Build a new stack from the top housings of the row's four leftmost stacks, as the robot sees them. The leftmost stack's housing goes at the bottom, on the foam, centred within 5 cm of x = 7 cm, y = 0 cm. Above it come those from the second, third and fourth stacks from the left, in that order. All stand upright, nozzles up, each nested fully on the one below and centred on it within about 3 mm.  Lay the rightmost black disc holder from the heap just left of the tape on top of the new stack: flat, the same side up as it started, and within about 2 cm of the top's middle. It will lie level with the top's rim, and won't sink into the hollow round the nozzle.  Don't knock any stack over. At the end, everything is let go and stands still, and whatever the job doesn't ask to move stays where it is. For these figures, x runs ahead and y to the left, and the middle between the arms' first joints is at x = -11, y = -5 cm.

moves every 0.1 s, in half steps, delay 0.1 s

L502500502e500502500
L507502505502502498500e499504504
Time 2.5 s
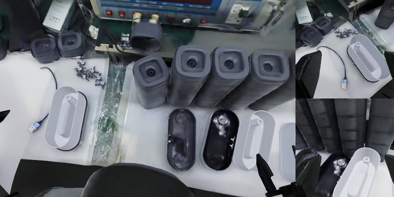C575 R570632257477528593597506522080e545638194 L420615282553560560577497436080e415604218

L512506512503502493500e499508508
L519510521505504491500e498514512
L533512527506508487500e497516519
L544512534506510487500e497520523
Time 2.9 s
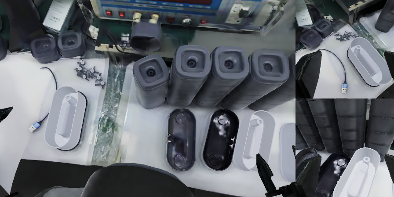C575 R570632257477528593597506522080e545638194 L422616284555556562576495436080e415606219

L552514539506514485500e496520529
L561512541505514483500e497522535
L569512544505516481500e498522537
L580510544505518481500e500522540
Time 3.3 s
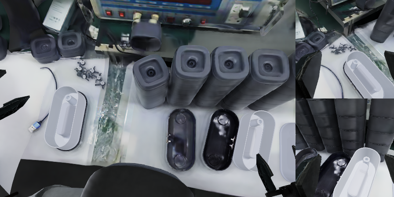C575 R570632257477528593597506522080e545638194 L431618293565546560571492430080e414610225

L590508543505520481500e501520544
L597502540504520483500e503518548
L602498535504522485500e504514552
L606496528500522488500e506508554
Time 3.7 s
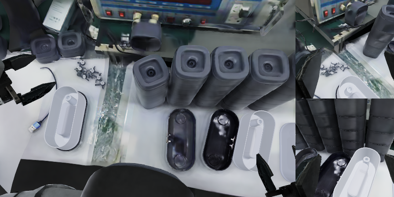C575 R570632257477528593597506522080e545638194 L445617300575536556563489423080e415614232

L607496522500522488500e508504553
L608494516499522492500e510498553
L607494510499522496500e510494553
L604492502498520500500e512488553
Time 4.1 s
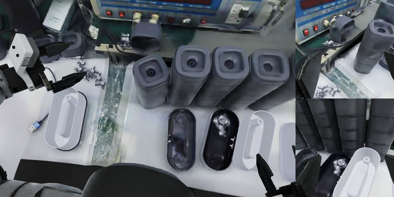C575 R570632257477528593597506522080e545638194 L462615305583530547552487416080e416615242

L599496497496518503500e514484549
L592500490495518505500e513478547
L583502487495514509500e512476541
L573504485496512511500e512474537
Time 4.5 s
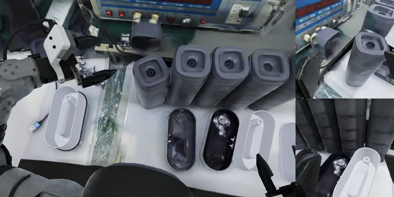C575 R570632257477528593597506522080e545638194 L481613305587531538543489410080e419611252

L564506482496510513500e513472532
L554510482496506515500e510470527
L544512483496504517500e510468523
L536512484498502516500e509470519
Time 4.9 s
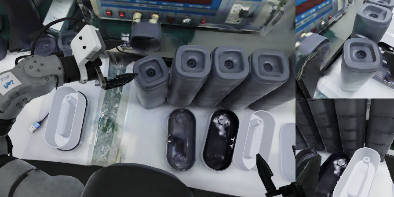C575 R570632257477528593597506522080e545638194 L490613303586538534540492409080e421607257

L526514486498500514500e508472515
L520514487498500514500e508474511
L515508490500498514500e507474509
L511506492500498512500e505476509
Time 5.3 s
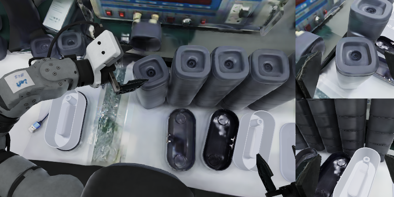C575 R570632257477528593597506522080e545638194 L494615301582546534540496409080e422602260

L507508493500496510500e505480505
L504506497499496508500e503484504
L504502497501498506500e503486504
Le502490502
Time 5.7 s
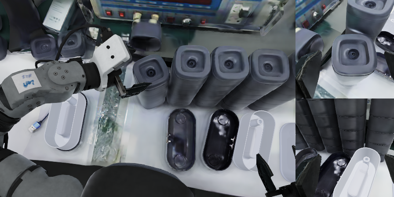C575 R570632257477528593597506522080e545638194 L495617300578551535542498409080e423599261

L500496500e500494500
L502490500
L502488500
L502488500
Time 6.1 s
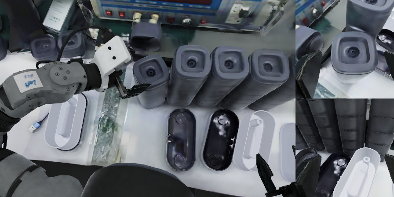C575 R570632257477528593597506522080e545638194 L495618300577553535542498409080e423599261

L502490502
L502492502
L500496502
hold
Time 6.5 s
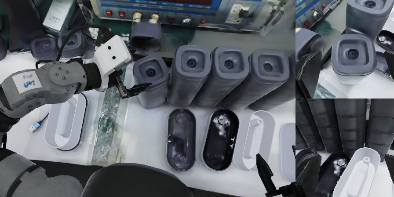C575 R570632257477528593597506522080e545638194 L495617300578552536542499409080e423598261

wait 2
L515512506
L530524510
L532536511
L526538514
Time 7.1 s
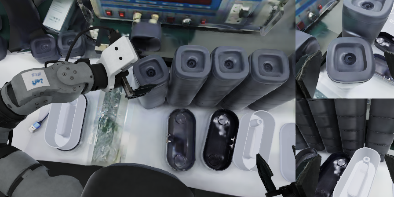C575 R570632257477528593597506522080e545638194 L499619300579551534541497409080e425600263

L514538512
L505538507
L497522505
L500508500
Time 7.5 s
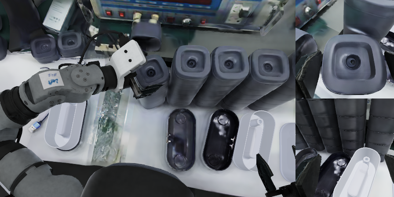C575 R570632257477528593597506522080e545638194 L502625302578551535543497410080e427604265

hold
hold
L500504500503500504480
L500504500503500504480
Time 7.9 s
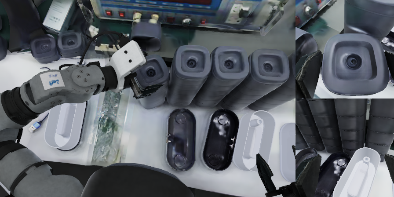C575 R570632257477528593597506522080e545638194 L502625302578551535543498410075e427604265

L500504500500500502489
L498502500500500502491
L498502500500500502491
L498502500500500502491
L498488500
L500474500
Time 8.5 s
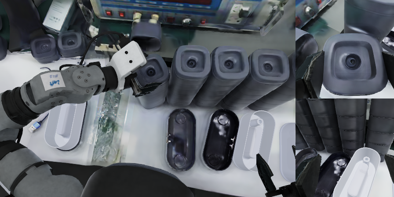C575 R570632257477528593597506522080e545638194 L502625302578552536542499409070e427604266

L502456498
L502442498
L501440492
L498444484495504495490
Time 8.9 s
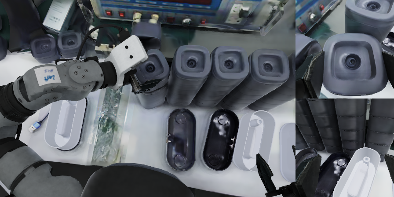C575 R570632257477528593597506522080e545638194 L502619302576553537542502409070e428600266

L490466449495514495490
L484480420497522496490
L483490391499530496490e456488438
L489488378499536494490e457476420
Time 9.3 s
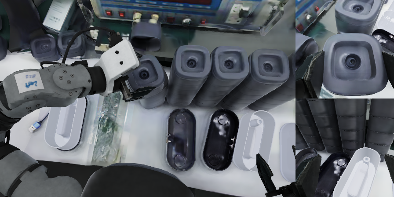C575 R570632257477528593597506522080e545638194 L498615294578554531537501407070e424596260

L487490377499538492490
L489488376501540492490
L498524397503540491490
L506558420502538486490
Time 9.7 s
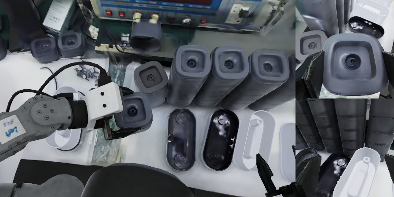C575 R570632257477528593597506522080e545638194 L492616274581557516520500402070e419585241

L505606455494528487490
L498630486495516495490
L498642500497512496490
L492644511502510500490
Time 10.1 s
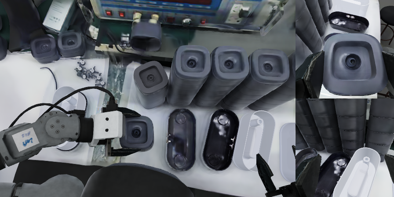C575 R570632257477528593597506522080e545638194 L494634266586551500502497400070e419589243

L489636510502510502490
L489624508503508504490
L491590505501506504490
L492560501
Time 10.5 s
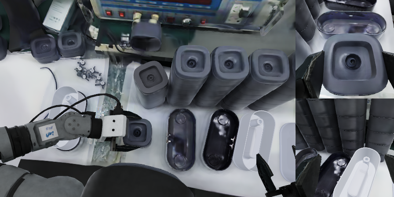C575 R570632257477528593597506522080e545638194 L493657269586551497497499400070e419606252

L495528497
L498510490
L500500490
L502498490
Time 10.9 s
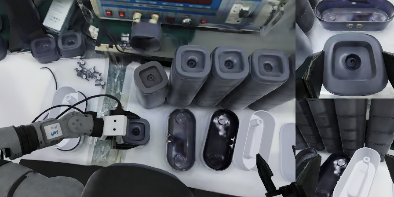C575 R570632257477528593597506522080e545638194 L492662270585553497496500400070e419610253

L502498490
L502498488
L502498490
L501498494
hold
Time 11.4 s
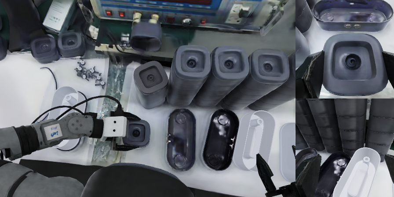C575 R570632257477528593597506522080e545638194 L492663269585552496496499400070e419610253

hold
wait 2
L500504500
L500508500
L500510500
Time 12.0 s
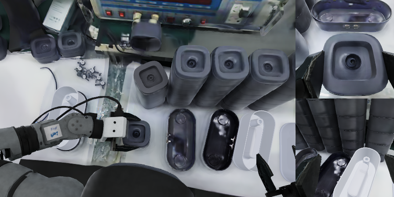C575 R570632257477528593597506522080e545638194 L492663269585552495495498400070e419610253

L498512502
L500512502
L500514502
L500514502
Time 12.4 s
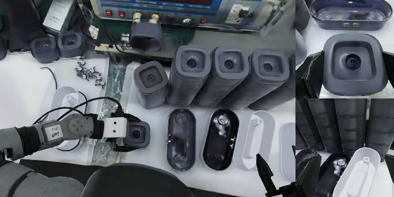C575 R570632257477528593597506522080e545638194 L492664269585552495495498400070e420611253

L498514502
L498514502
L496516503
L500500500500500500490
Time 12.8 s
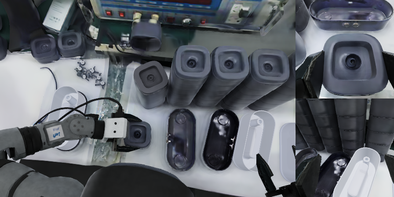C575 R570632257477528593597506522080e545638194 L493665269586550495495498400070e420613253

L500500500
hold
hold
hold
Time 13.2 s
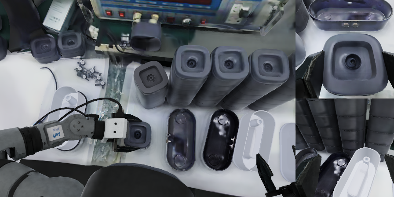C575 R570632257477528593597506522080e545638194 L493665268586550494494498400070e420613253

L500502502500500500514
L500502502500500500511
L500502502500500500508
hold
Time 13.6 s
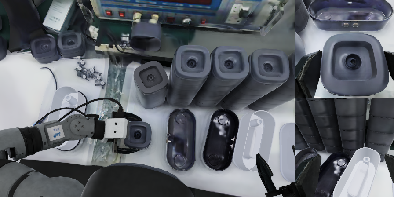C575 R570632257477528593597506522080e545638194 L493665268586550494495498400079e420613253

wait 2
L500478500
L500456500
L506420499
L512400496
